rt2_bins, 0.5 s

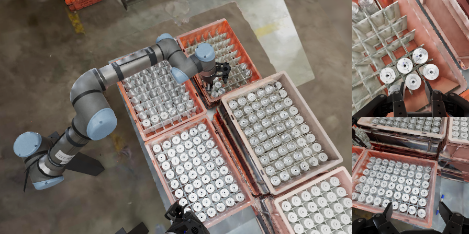R 375 -362 420, 52 2 -85, 0 -100 -2, 88. L 846 31 112, 14 -14 -98, -70 -72 0, 42. Camera 370 -273 1265, 19 24 -95, 78 -63 0

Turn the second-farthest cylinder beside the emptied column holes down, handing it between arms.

0 128 128 128 128 128 128 0 88 125 193 128 128 128 136
